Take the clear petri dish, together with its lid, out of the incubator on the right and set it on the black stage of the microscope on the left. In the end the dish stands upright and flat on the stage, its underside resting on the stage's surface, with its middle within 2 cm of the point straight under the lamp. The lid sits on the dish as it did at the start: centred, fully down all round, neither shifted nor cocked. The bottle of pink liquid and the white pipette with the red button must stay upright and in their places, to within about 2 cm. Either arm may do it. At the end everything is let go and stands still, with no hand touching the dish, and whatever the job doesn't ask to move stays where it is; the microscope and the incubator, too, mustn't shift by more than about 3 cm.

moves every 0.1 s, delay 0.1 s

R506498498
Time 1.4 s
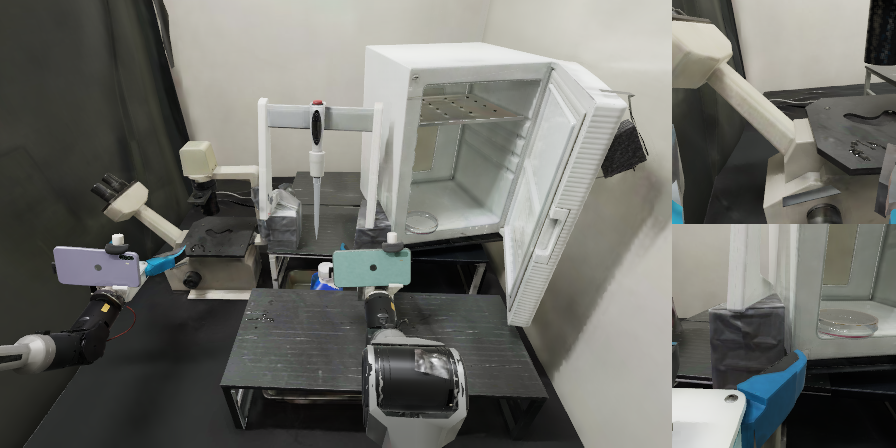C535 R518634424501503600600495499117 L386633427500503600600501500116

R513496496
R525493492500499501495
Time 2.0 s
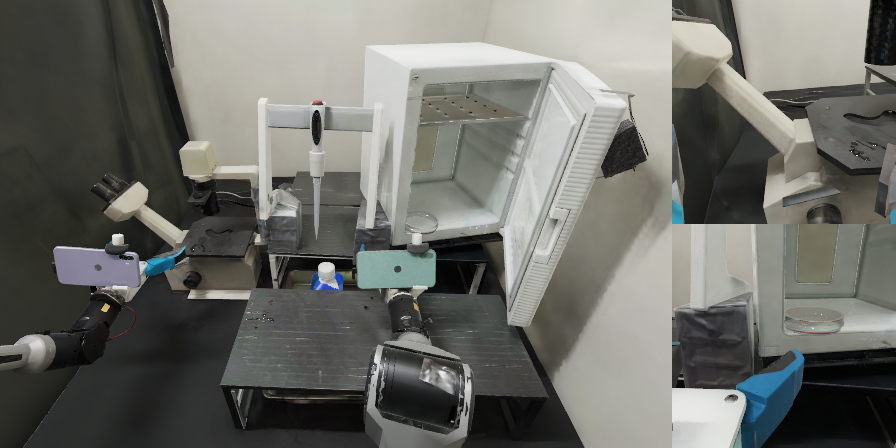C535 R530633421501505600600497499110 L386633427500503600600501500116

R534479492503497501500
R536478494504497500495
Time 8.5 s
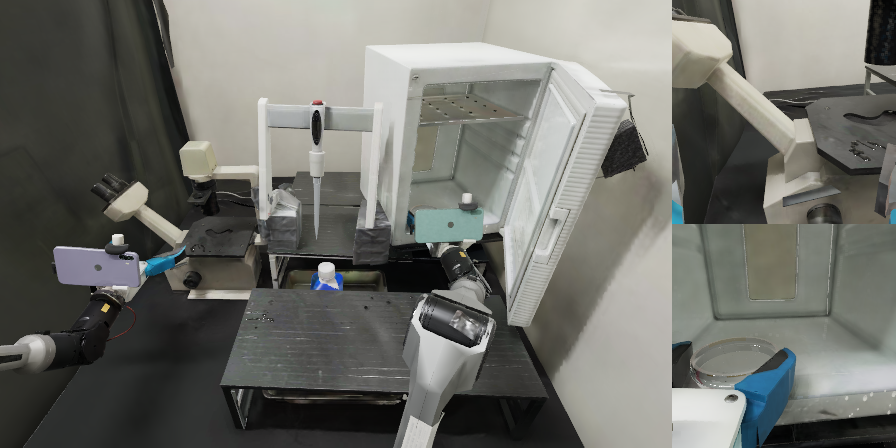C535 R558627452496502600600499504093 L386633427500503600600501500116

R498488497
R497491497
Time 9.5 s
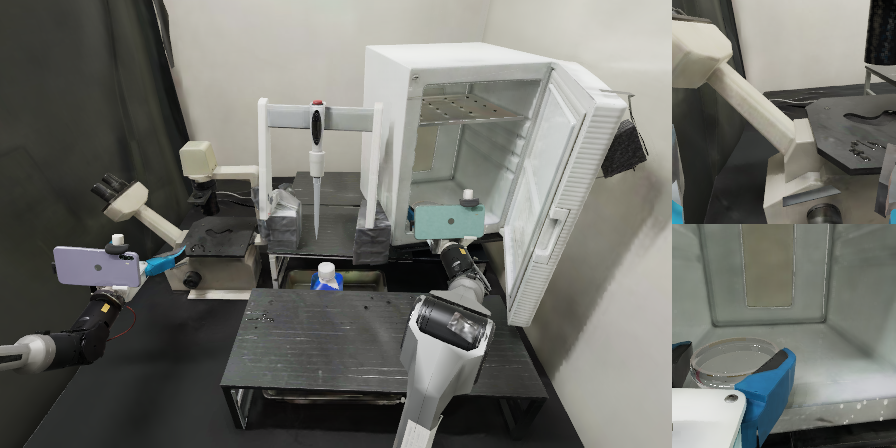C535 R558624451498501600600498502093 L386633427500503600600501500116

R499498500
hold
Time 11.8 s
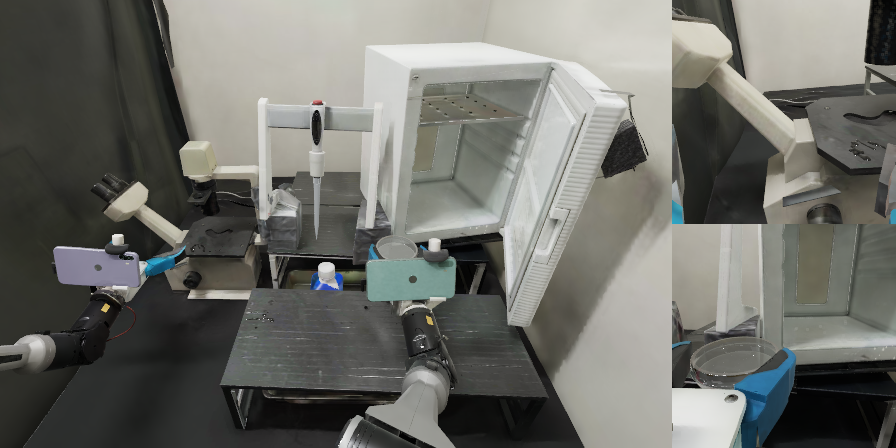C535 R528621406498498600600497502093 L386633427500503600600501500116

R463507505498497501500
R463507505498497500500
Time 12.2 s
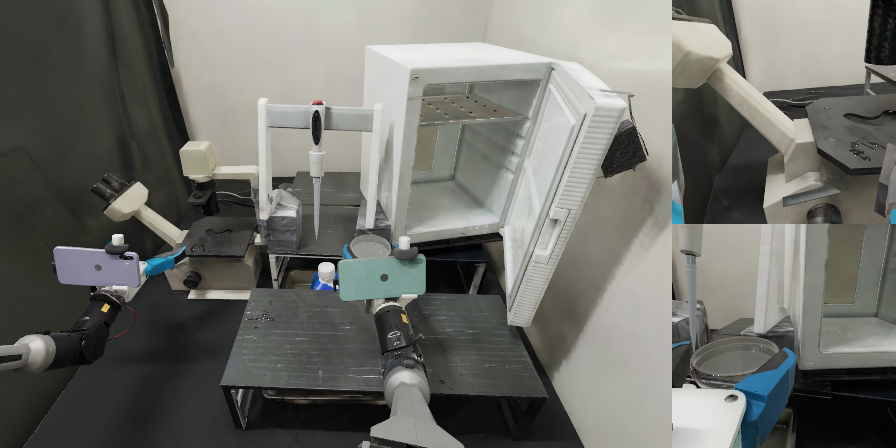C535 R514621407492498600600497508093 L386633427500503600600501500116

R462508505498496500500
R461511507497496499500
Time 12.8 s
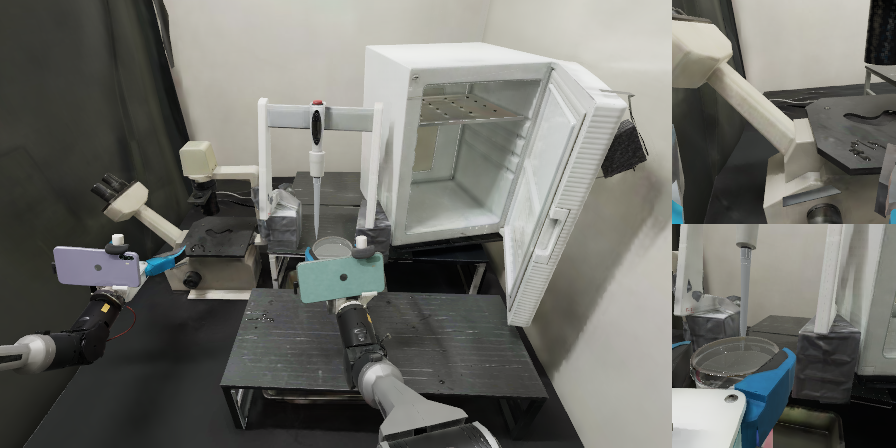C535 R492624408483500599598497517093 L386633427500503600600501500116

R458501509500495500500 L487500494
R457501509501495500500 L483499491
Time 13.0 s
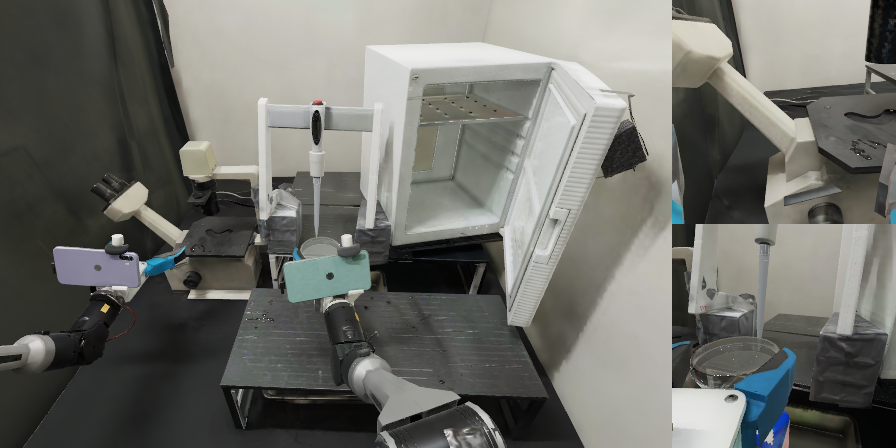C535 R485624409480501598598497520093 L385633427500504600600502500116

R457502509501495500500 L483496490
R457502509501495499500 L490494492
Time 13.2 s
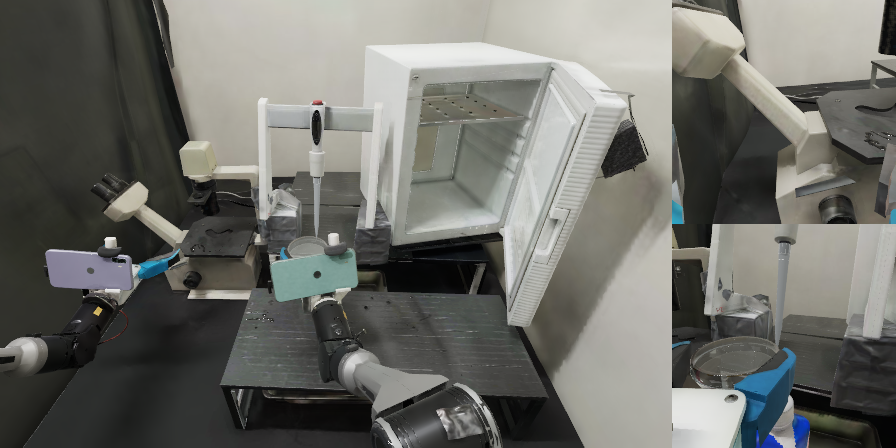C535 R478625410477501597597498523093 L381634426499504600600502501116

R457502508500495499500 L498494495
R456502508500495499500 L502494497
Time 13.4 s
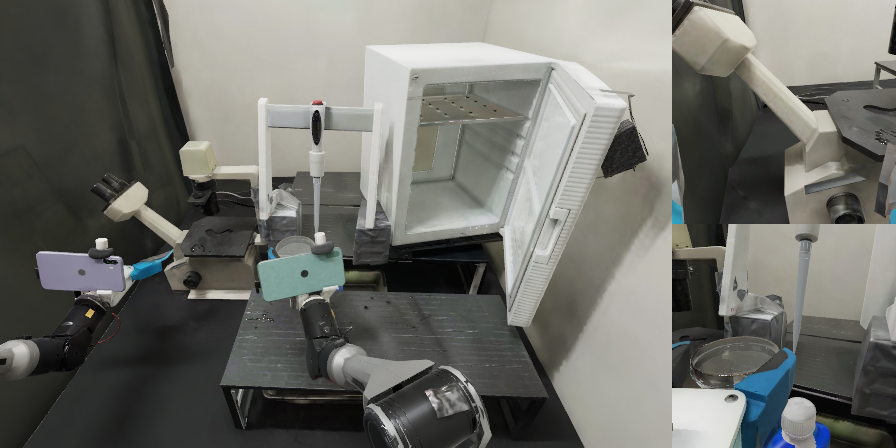C535 R471625410474501596596498526093 L379634425499504600600501501116

R456502508500495499500 L502494498
R455503509501495499500 L502494498
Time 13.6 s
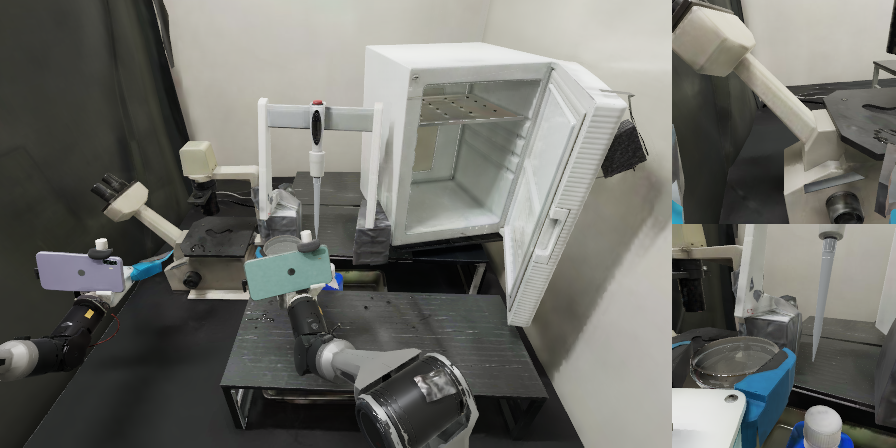C535 R464625411471501596596498529093 L379634424499504600600501501116

R455503509501495500500 L501496499
R456503511501495500500 L501498499
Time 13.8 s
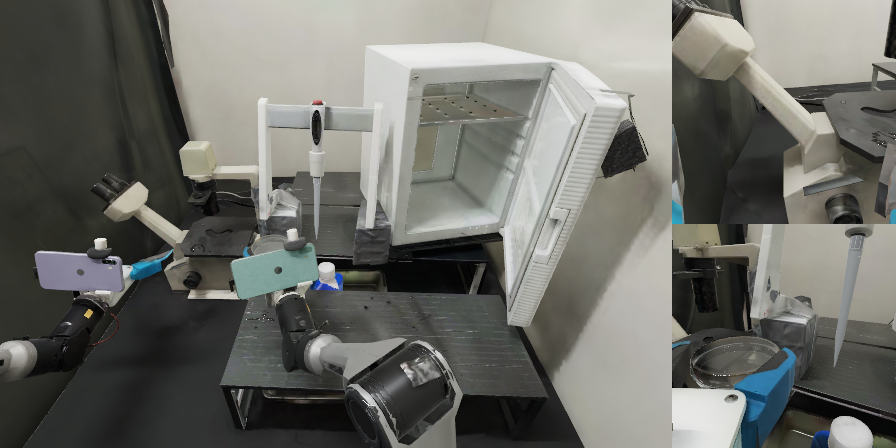C535 R456626412468501595595497532093 L379633424500504600600501500116

R456503512500495499500
R457503516500495499500
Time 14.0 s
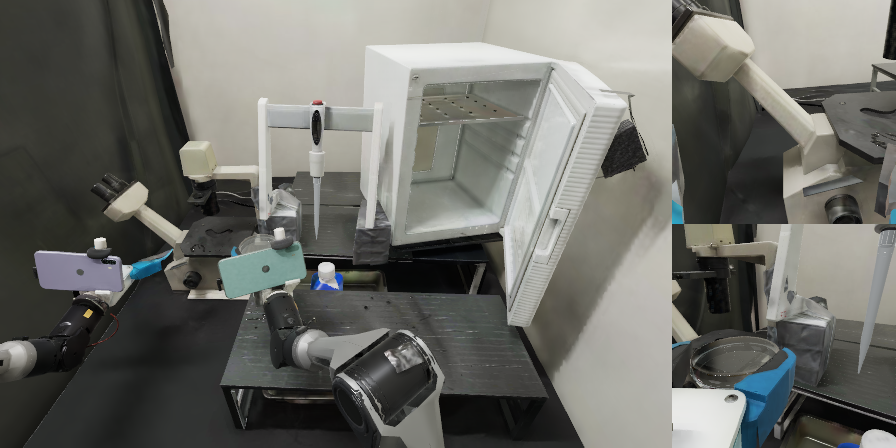C535 R449626414465500594594498535093 L379633424500503600600501500116

R459504516500495499500
R470507512499496499500
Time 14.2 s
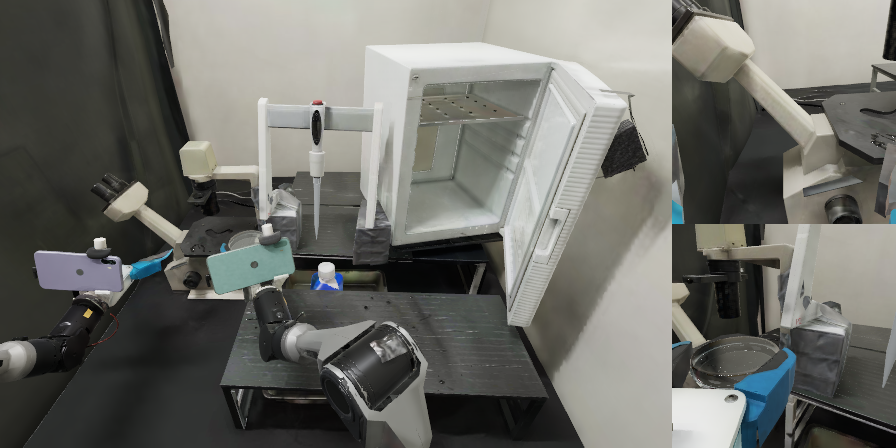C535 R443625416463499593593497537093 L379633424500503600600501500116

R474509511499496498500
R476509511499496498500
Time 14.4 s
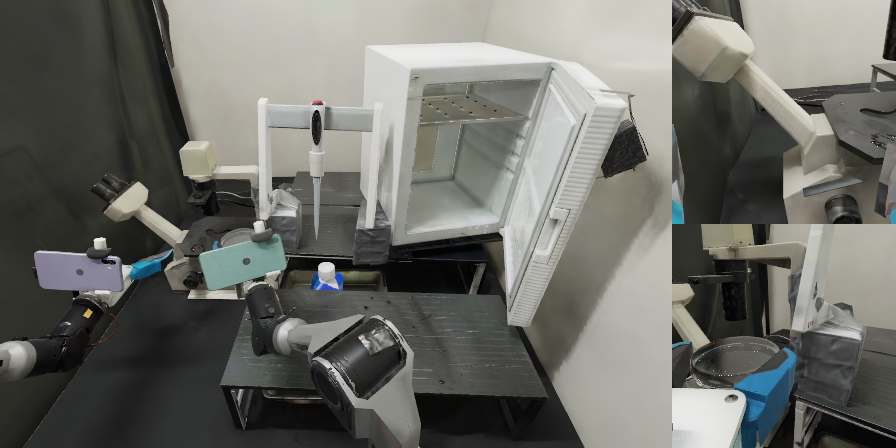C535 R439625418462499592592498538093 L379633424500503600600501500116

R476508511499496498500
R477507509499496498500
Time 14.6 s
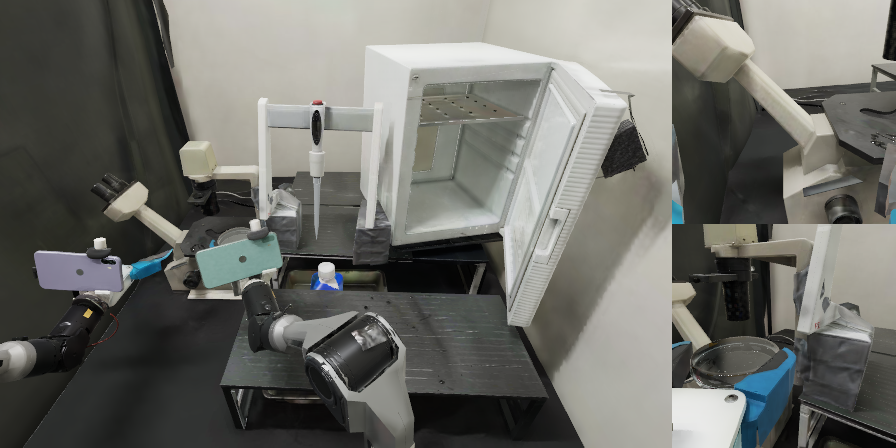C535 R436626420461500592592497539093 L379633424500503600600501500116

R481507507499496499500
R483507506499497499500
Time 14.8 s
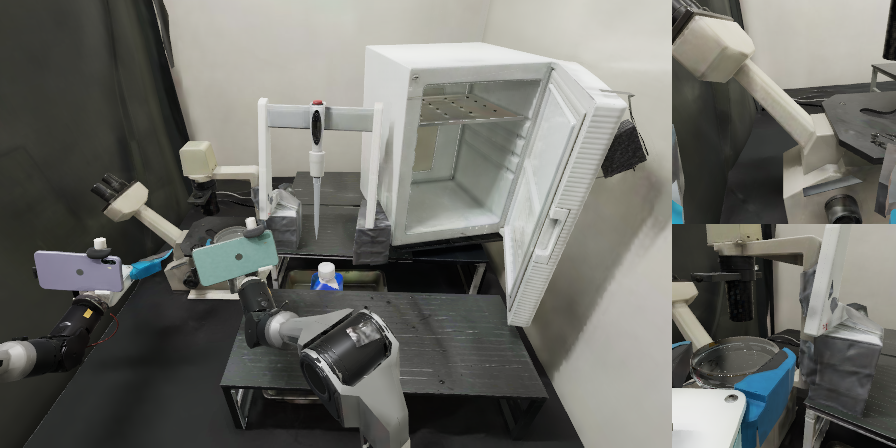C535 R433626421459500591591497541093 L379633424500503600600501500116

R485507506499497499500
R485507506499497498500
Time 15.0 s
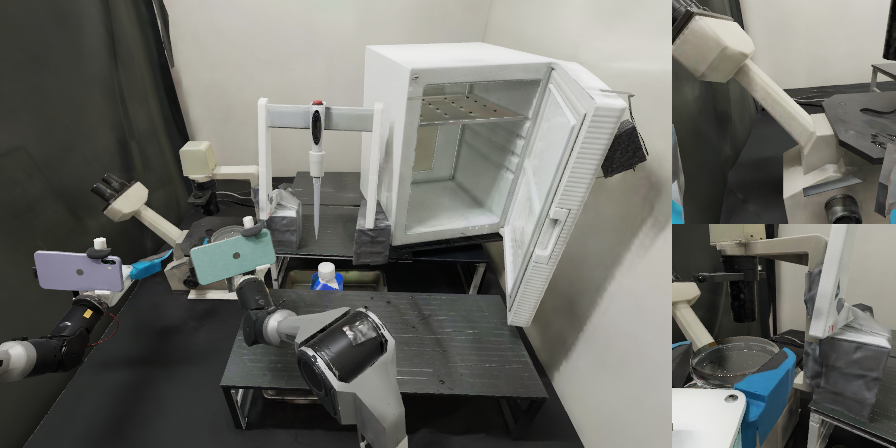C535 R432626422459500591591498541093 L379633424500503600600501500116

R486507506499497498500
R486507506500497498500
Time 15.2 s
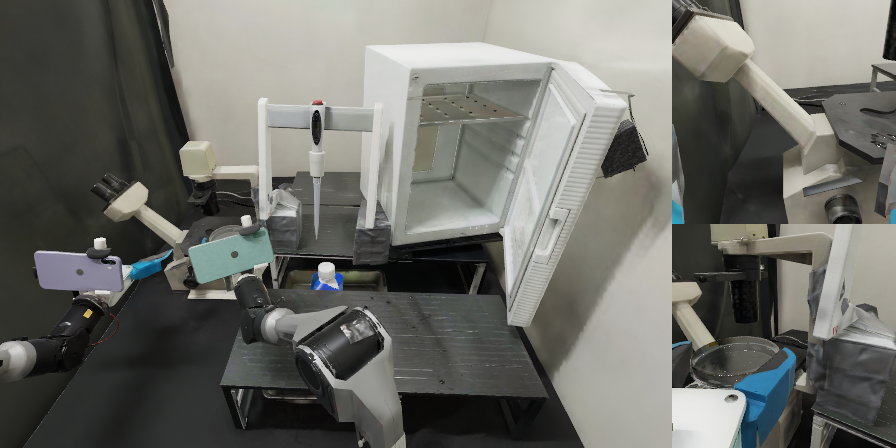C535 R430626423458500591591498542093 L379633424500503600600501500116

R488507505
R491507503
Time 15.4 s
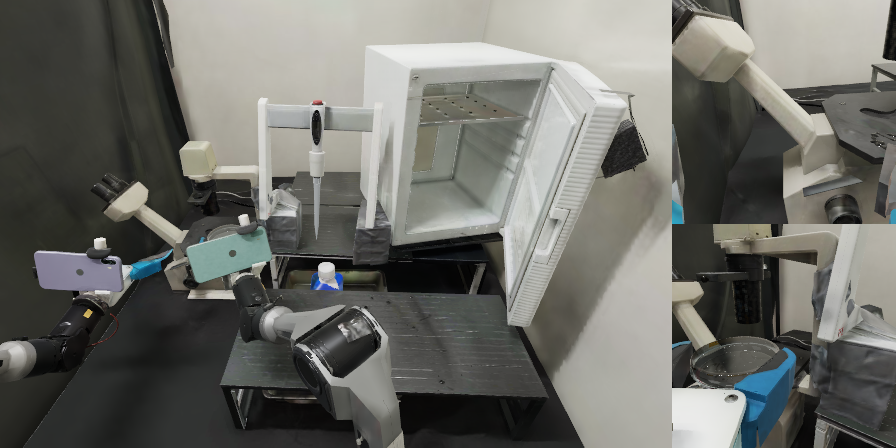C535 R429626423457500590590497543093 L379633424500503600600501500116

R493506502
R494505501
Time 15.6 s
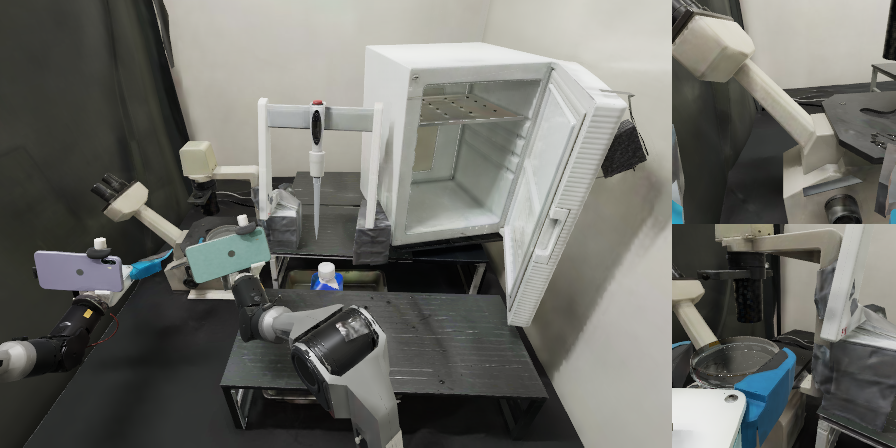C535 R428627424457500590590497543093 L379633424500503600600501500116

R494505501
R494505501
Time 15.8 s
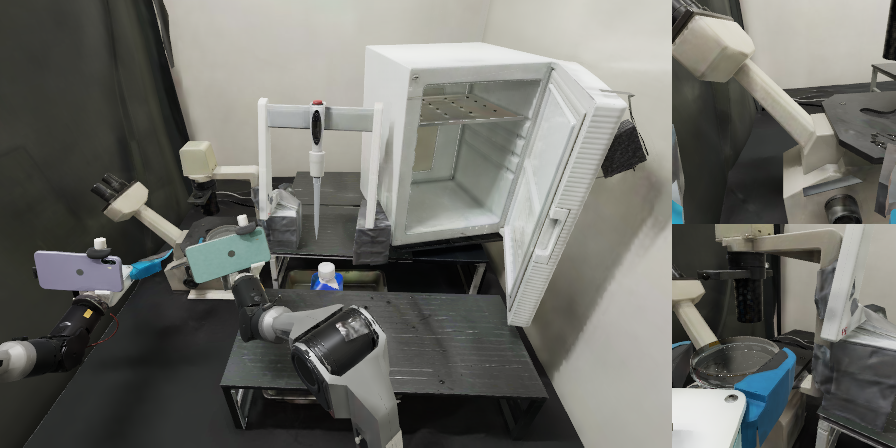C535 R428627424457500590590497543093 L379633424500503600600501500116

R495504501
R497503501
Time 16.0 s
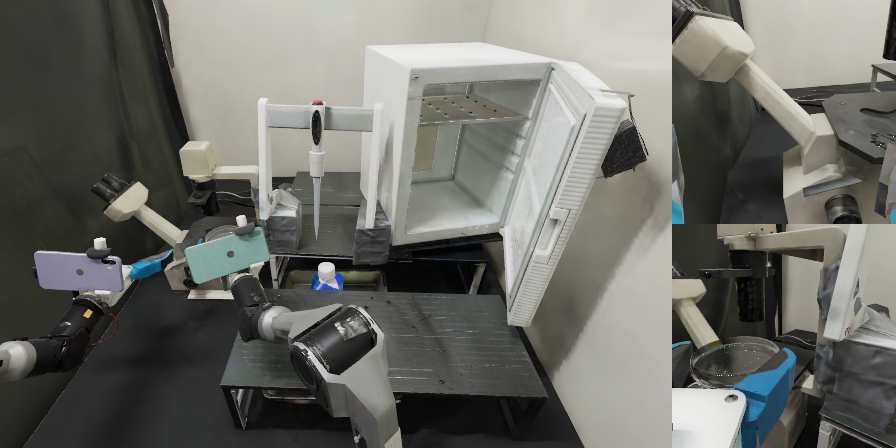C535 R427628424456500590590496544093 L379633424500503600600501500116

R498502500
R499501500
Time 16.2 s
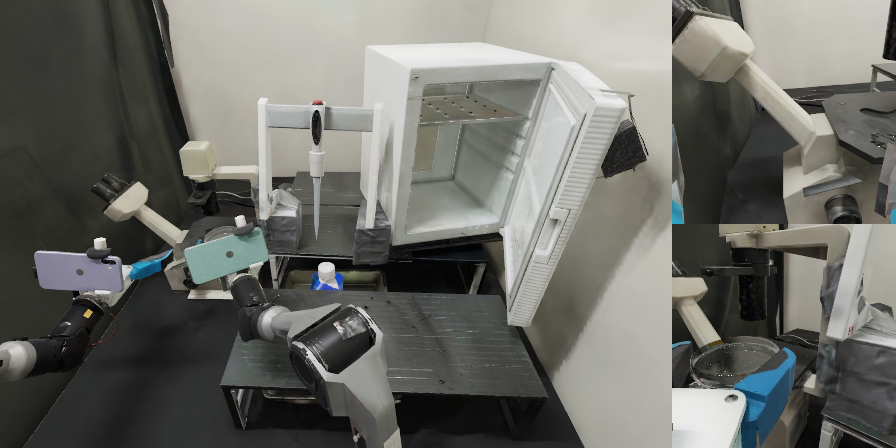C535 R427628424456501590589496544093 L379633424500503600600501500116

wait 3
R497502506
R494503512
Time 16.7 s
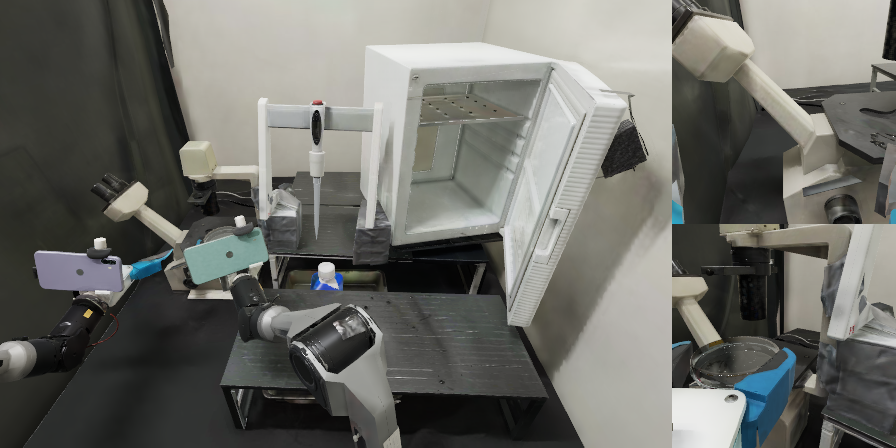C535 R426628424455501590589496545093 L379633424500503600600501500116

R489506521
R487509529
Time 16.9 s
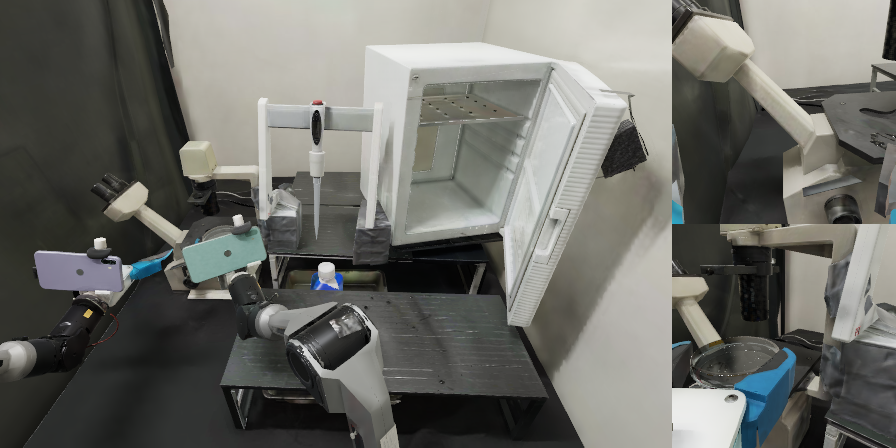C535 R424629426455500589589496545093 L379633424500503600600501500116

R486511534
R486511536
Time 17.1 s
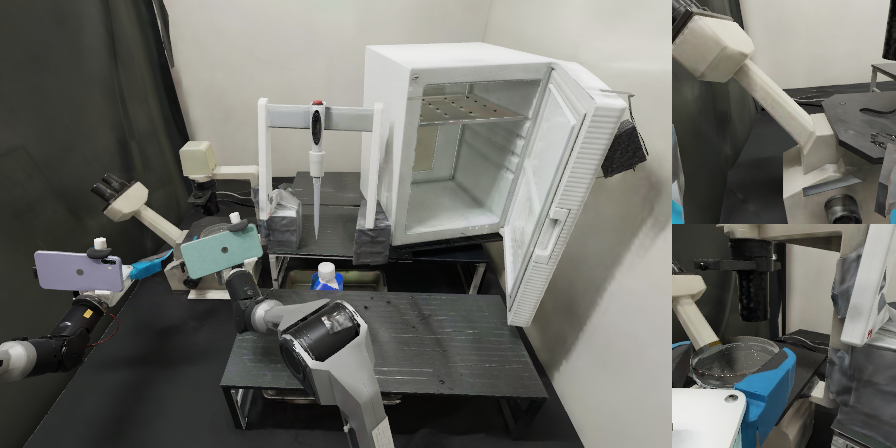C535 R421630431455500589589496545093 L379633424500503600600501500116

R486510536
R487509534
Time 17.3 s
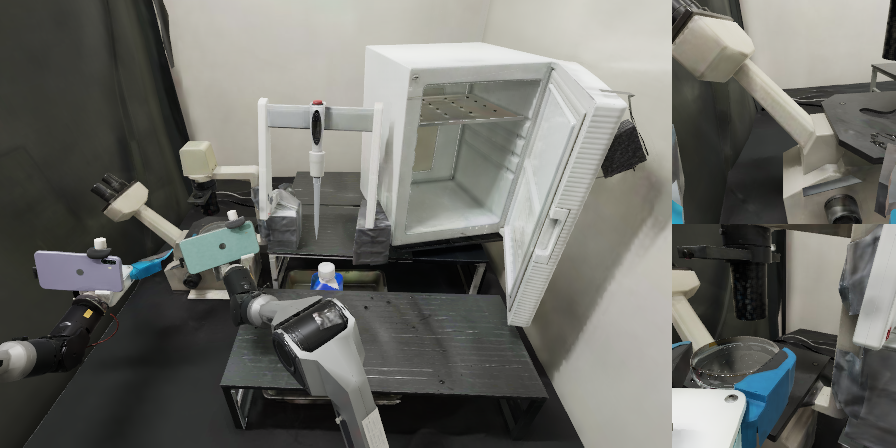C535 R418632437455501589589496545092 L379633424500503600600501500116

R492506524
R494506520
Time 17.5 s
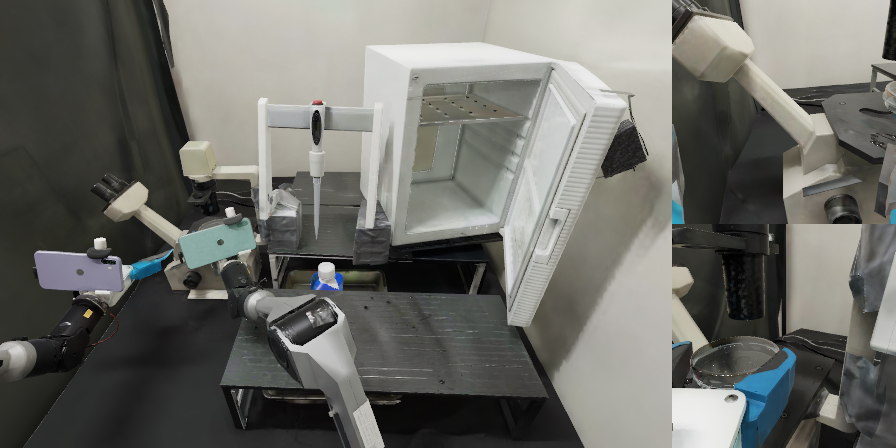C535 R415634442455501589589497545092 L379633424500503600600501500116

R495505519
R495504519
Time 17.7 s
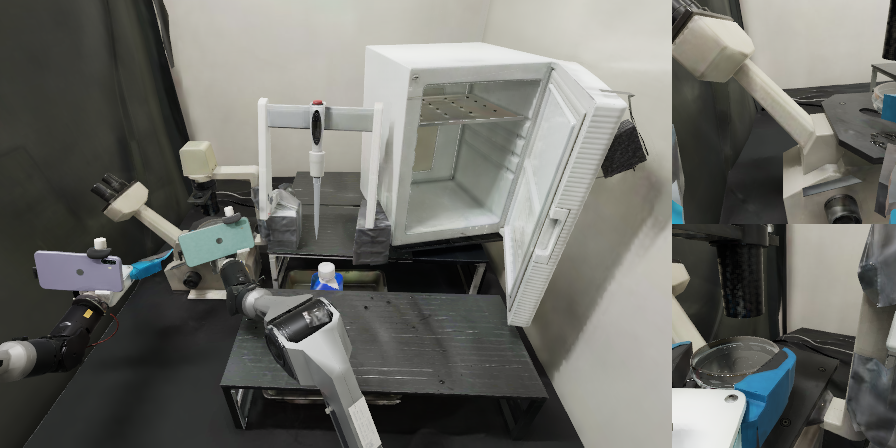C535 R413636445455501589589497545092 L379633424500503600600501500116

R497504517
R501502512
